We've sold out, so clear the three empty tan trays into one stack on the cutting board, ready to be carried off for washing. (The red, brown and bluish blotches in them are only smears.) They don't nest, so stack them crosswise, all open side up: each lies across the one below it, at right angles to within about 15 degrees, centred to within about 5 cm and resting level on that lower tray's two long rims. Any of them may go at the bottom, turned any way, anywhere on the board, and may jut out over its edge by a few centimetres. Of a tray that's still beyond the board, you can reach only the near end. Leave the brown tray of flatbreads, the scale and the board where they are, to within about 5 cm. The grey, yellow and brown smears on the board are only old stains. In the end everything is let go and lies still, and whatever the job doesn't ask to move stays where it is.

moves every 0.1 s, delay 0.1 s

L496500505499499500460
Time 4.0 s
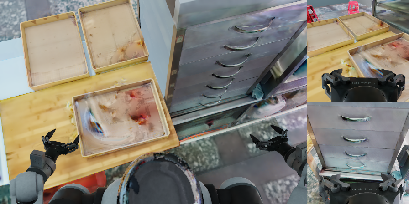C568 R614772330467559573591502540102e594739200 L413768326517558580598502478102e418720178

L493500509499499500460
L487499517499498499460e472503514
L481500521498496499467e464502518
L480501522497497500479
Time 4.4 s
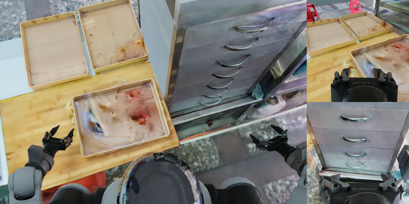C568 R614772330467559573591502540102e594739200 L410767331515559579598501481057e412722182

L481501522498497499489
L480501523498496499500e468502523
L481502523497496499500e460489523
L481502521497497499500
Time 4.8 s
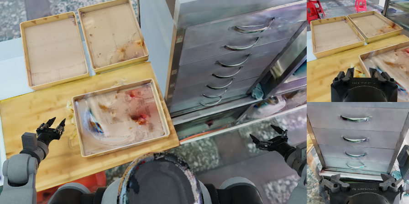C568 R614772330467559573591502540102e594739200 L402767341512561578599499486041e400723191

L480503521497497499500
L480502522497497499500e464481525
L480502522497497500500e466481526
L479503521497497500500
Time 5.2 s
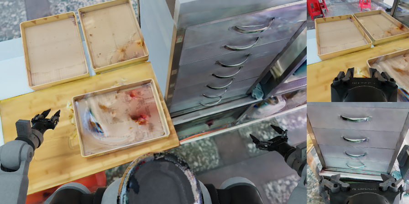C568 R614772330467559573591502540102e594739200 L395767350510564576599497490041e385717202

L480503521497496499500
L479502522497496499500e476485527
L480502522497497499500e476481527
L479501523498496500500
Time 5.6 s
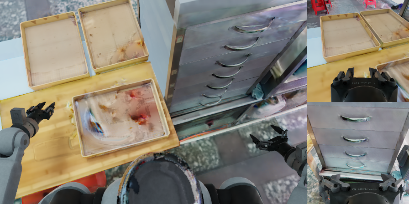C568 R614772330467559573591502540102e594739200 L389767359508567574600495494041e375712213

L478501522498496500500
L480501522497497499500e480475528
L478502522497496499500e478467530
L477503522497496500500
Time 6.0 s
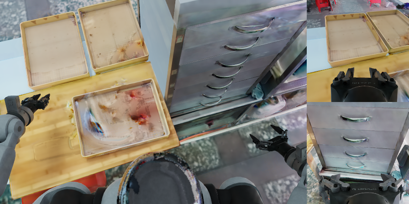C568 R614772330467559573591502540102e594739200 L382767368505569572600493499041e368705224

L478504520497496500500
L477501522498496500500
L478500522497496499500e488465533
L477501522497496499500e489461535
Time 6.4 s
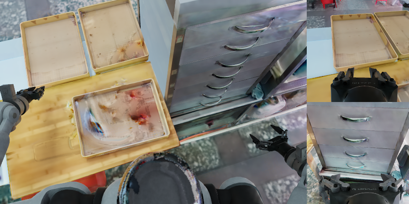C568 R614772330467559573591502540102e594739200 L375768377503572570600492504041e363695236

L476501522497496500500
L476504520497496500500
L477503521497497500500
L477505520497497500500
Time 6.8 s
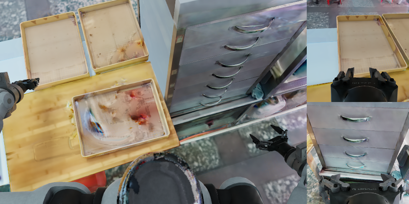C568 R614772330467559573591502540102e594739200 L367767387501574567599490509041e360681250

L477506520497496500500
L477510519497496500500
L478512520498496500500
L478516518497496500500
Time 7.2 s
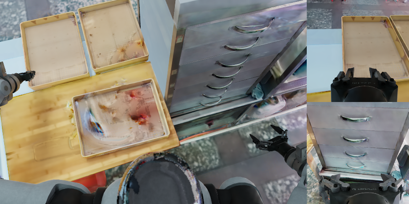C568 R614772330467559573591502540102e594739200 L360770396499576565598489514041e362671266

L479517517497497500500
L479516518498497500500
L479516518498496500500
L480516518498497500500
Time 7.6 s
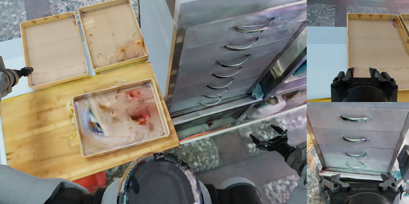C568 R614772330467559573591502540102e594739200 L354777403497579562598489519041e366668280

L480515519498497500500
L485509511
L487508509
L489510510499498500500
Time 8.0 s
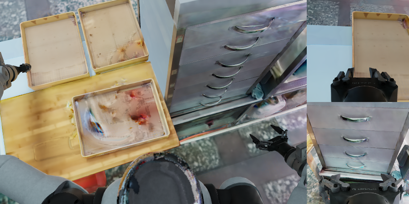C568 R614772330467559573591502540102e594739200 L349782409495580560597489522041e371670291

L489511511
L493505507
L493505504500499500500
L495505505499499499500
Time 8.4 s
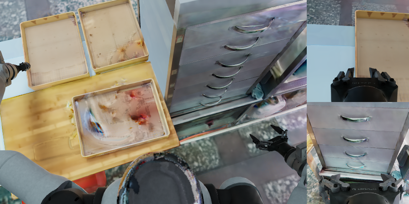C568 R614772330467559573591502540102e594739200 L346785412494580559597489524041e374673297

L495506506
L495503506
L495504504500499500500
L497504504e507501510
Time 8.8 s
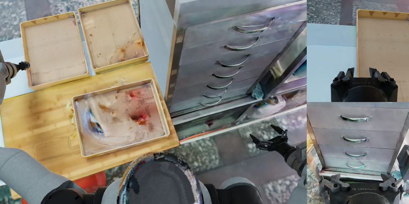C568 R614772330467559573591502540102e594739200 L344787414494581558596489525041e376675300

L497504504e508501511
L495503503499499501500
L495501502
L498501500
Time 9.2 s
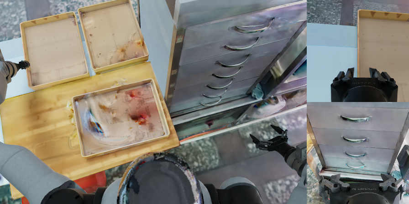C568 R614772330467559573591502540102e594739200 L343789416494581558596489526041e378676303

hold
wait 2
L499503499
L499505499
L499506499
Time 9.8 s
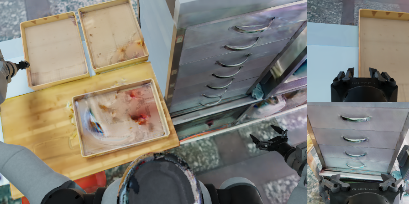C568 R614772330467559573591502540102e594739200 L343790416493582557596489526041e379677304

L499505501
L499505501
L498505501
L498505501
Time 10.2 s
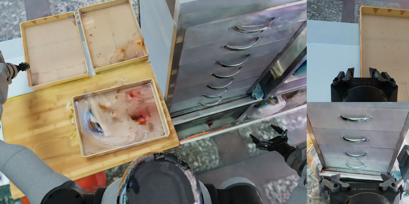C568 R614772330467559573591502540102e594739200 L342792415493582557596489526041e379678304

L498504501e506502507
L500504502e506501508
L499505501
L500504502
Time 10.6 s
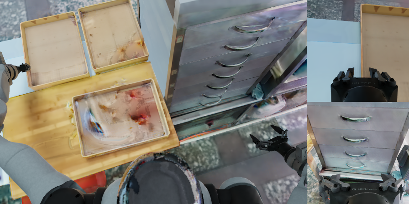C568 R614772330467559573591502540102e594739200 L342794415494582557596489526041e381679306

L500506500
L501505501
L501505501
L502505502
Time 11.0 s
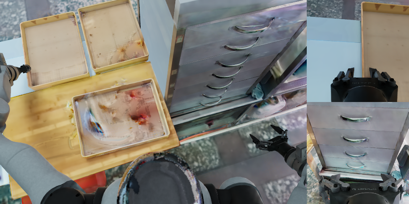C568 R614772330467559573591502540102e594739200 L341797415493582557596489526041e382681307

L502505502
L502505502e506503507
L501505502e507503507
L500506500
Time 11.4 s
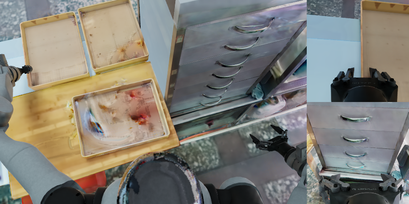C568 R614772330467559573591502540102e594739200 L342799415494581558596489526041e383683309

L499506500
L500506501
L501504501
L501502502
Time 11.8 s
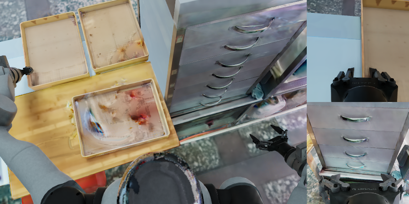C568 R614772330467559573591502540102e594739200 L342802415493582557596489526041e384685310

L501502502
L501502502
L501502502
L502502501
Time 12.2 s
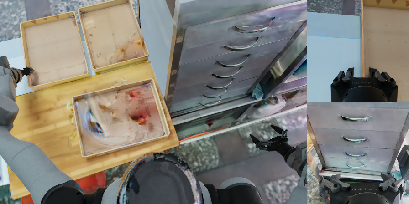C568 R614772330467559573591502540102e594739200 L342803415493582557596489526041e385686310

L502502501
L502502501
L502503501
L501503501
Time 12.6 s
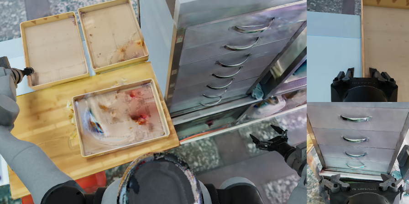C568 R614772330467559573591502540102e594739200 L342804415493582558596489526041e385687310

L502504501
L502505500
L500500500
L500500500
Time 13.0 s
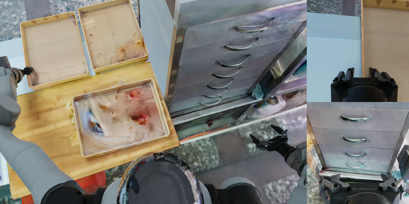C568 R614772330467559573591502540102e594739200 L342804417493581558596489526041e385687311

hold
hold
hold
hold
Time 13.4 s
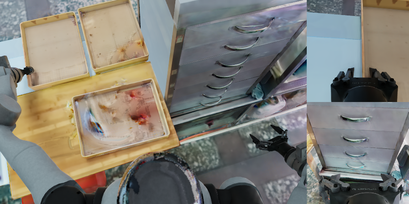C568 R614772330467559573591502540102e594739200 L342804417493581558596489526041e386688311

L501501500501500500460
L500501500501500500460
L500501498500500500471
L499501497499499500491
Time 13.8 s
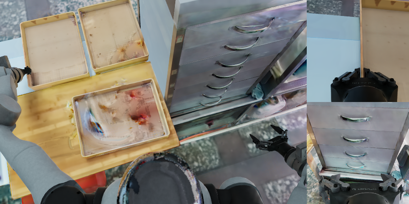C568 R614772330467559573591502540102e594739200 L343804417494581559596489526008e386688311

L499501498499499500495
L499501498500500500495
L499501498500500500495
L499497499498500500495
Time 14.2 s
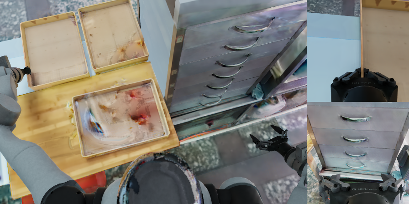C568 R614772330467559573591502540102e594739200 L342804417494581558596489526006e386687311

L499493500496500499495
L499487499495500499495
L499482500496499499495
L502485492498497499495
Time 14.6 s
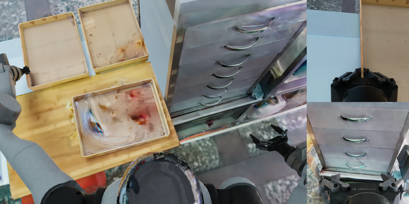C568 R614772330467559573591502540102e594739200 L342802415494585553596489527006e385686311

L504490485500496499495
L508496479500495498494
L511498480500495498494
L513496482501496499495
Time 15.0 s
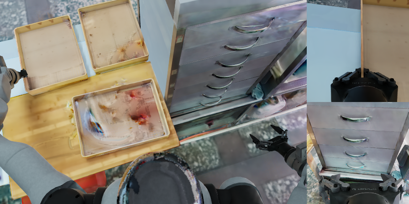C568 R614772330467559573591502540102e594739200 L342800407491586550594490534006e381677306

L510496481502496499495
L510497480502495499495
L510497481501495499495
L508498489
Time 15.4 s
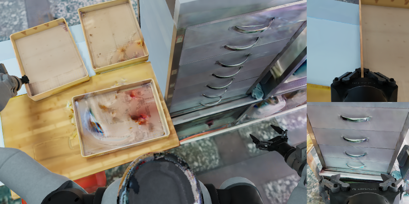C568 R614772330467559573591502540102e594739200 L344799398487586550591490540007e375671298

L507498491500498499494
L504497490
L506496492501498499494
L506496496502498500495
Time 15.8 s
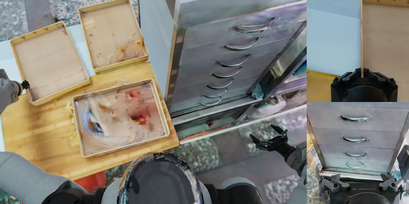C568 R614772330467559573591502540102e594739200 L345800391486586549590490543006e373669294

L504496500
L503497501
L502499500502499501495
L502500499503499501495
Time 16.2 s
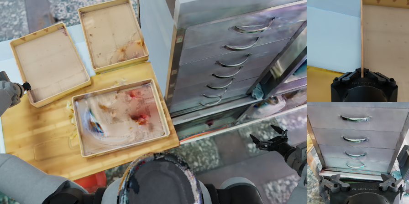C568 R614772330467559573591502540102e594739200 L346800390485586550589489545006e371668291

L503501497
L503502496501499501495
L503503496
L503503496
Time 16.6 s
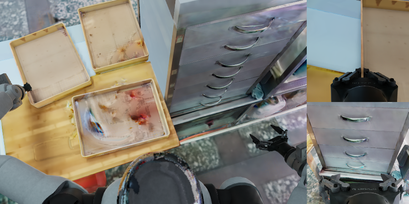C568 R614772330467559573591502540102e594739200 L347799390483584552589490545006e371668290

L503503497
L502503497
L502503497
L502503497
L502503497
L502503497
L502503497
L502502497500499499535
L502502497500499499535
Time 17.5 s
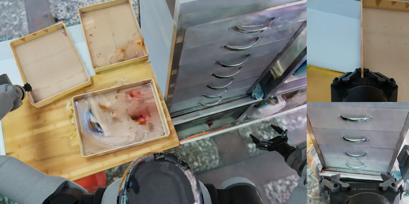C568 R614772330467559573591502540102e594739200 L347800389483583552588490545008e371668290

L500499501500500500528
L500500500500500500510
L500500500
hold
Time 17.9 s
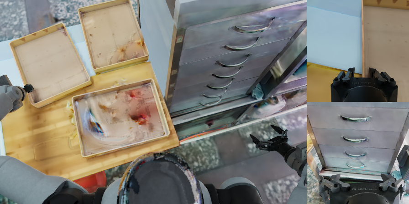C568 R614772330467559573591502540102e594739200 L347800388483584552588490546039e370668289

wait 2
L500497500
L500495500
L497494505499500500500
L496493512
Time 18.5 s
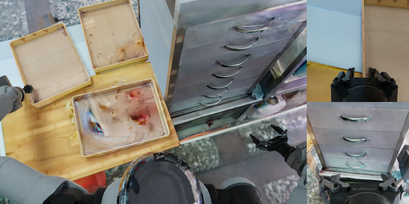C568 R614772330467559573591502540102e594739200 L347800387483584551588490546039e370668289

L491493521499501499500
L490495525498501498500
L484493528498500499500
L485494528498500499500
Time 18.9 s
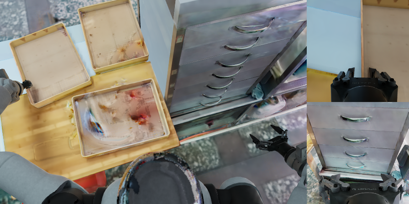C568 R614772330467559573591502540102e594739200 L345800393486587547589490545039e373669295

L488494519
L489494518500500500500
L492497517
L492495520500500500500e508513512
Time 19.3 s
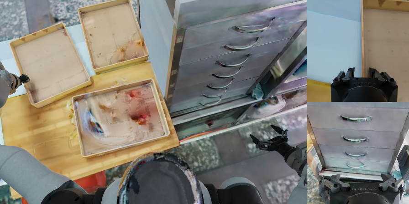C568 R614772330467559573591502540102e594739200 L341800399488589545589490545039e377673302

L494494514
L495496513500500500500
L497498512
L496498512
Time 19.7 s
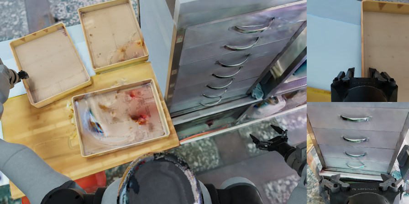C568 R614772330467559573591502540102e594739200 L340800403488590543589490545039e380676305

L496497510501500499500
L497498510
L496497511500500500500
L497497511
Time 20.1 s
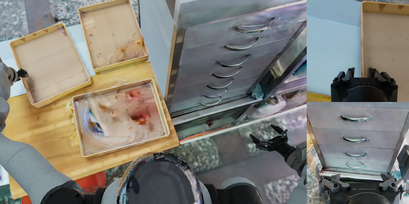C568 R614772330467559573591502540102e594739200 L338801405489590542589490545039e382680308

L498496509
L499496506
L501497505
L501497504
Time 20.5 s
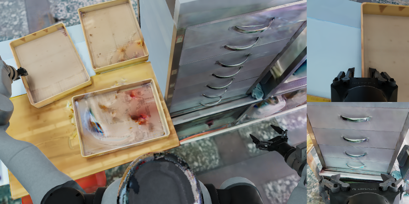C568 R614772330467559573591502540102e594739200 L338800406489590542589490545039e384682309

L501498503
L501499502
L501499502
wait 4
L500501500
L500502499
L500503498
L500505498
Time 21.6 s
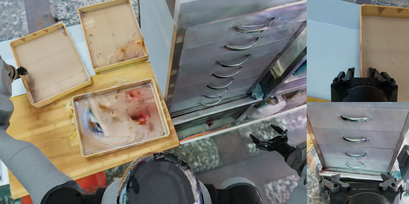C568 R614772330467559573591502540102e594739200 L338800407489590543589490545039e384682309

L500506498
L500505498
L500505498
L501506498
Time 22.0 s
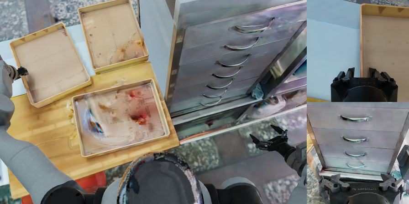C568 R614772330467559573591502540102e594739200 L338801408489590543589489545039e384682310

L501506497
L500500500500500500500
hold
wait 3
L500501499500500500461
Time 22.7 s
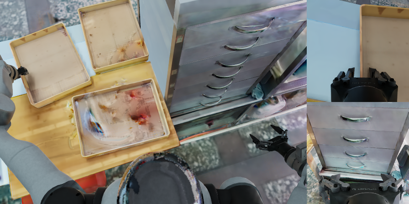C568 R614772330467559573591502540102e594739200 L338801408489589544589489545039e384683310

L500501499500500500461
L500502499500500500472
L500502499499500500491
L500501499499500500495
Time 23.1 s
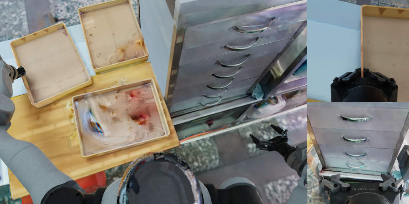C568 R614772330467559573591502540102e594739200 L338801408489589544589489545006e384683310

L500501499500500500495
L501501499500500500495
L501499499
L501497499
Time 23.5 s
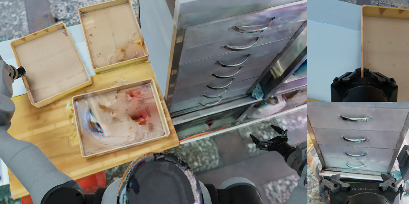C568 R614772330467559573591502540102e594739200 L338801408489589544589489545006e384682310

L501493499
L500488500501500500495
L499481501
L498476504503500500495
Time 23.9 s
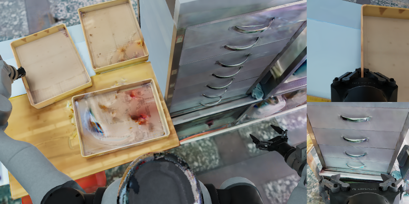C568 R614772330467559573591502540102e594739200 L338799406489590542589490544006e383680308

L500473508504500500495
L501473509504499500494
L501476508504499500494
L500479508503500500494
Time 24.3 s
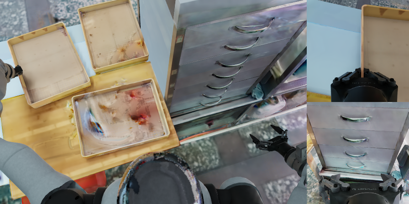C568 R614772330467559573591502540102e594739200 L338792406488589544589490544007e380674305

L500486507
L500490507
L499491507
L498491508
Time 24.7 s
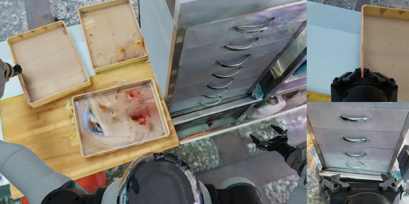C568 R614772330467559573591502540102e594739200 L338790406488589544589490544007e379672304

L498491508503499500494
L498491508503499500494
L499492507
L501496504
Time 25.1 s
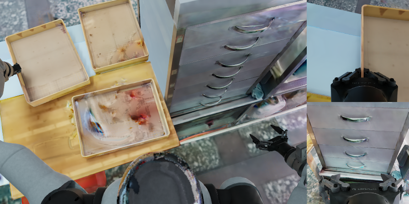C568 R614772330467559573591502540102e594739200 L338789407487588545589490544007e379672304

L501497503
L500498502
hold
hold
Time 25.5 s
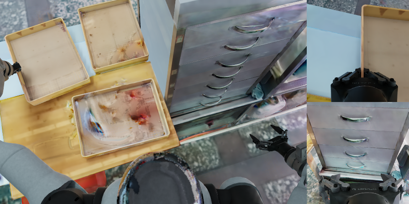C568 R614772330467559573591502540102e594739200 L338788407488588546589489544007e379671304

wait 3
L500496500
L500493500
L502487499
L504485495
L509481492
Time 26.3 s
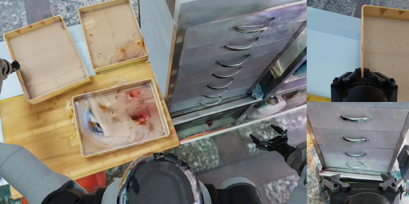C568 R614772330467559573591502540102e594739200 L338784408487588547589489545007e378668302

L514480489499501499494
L519482487
L521485485499502500494
L524490483
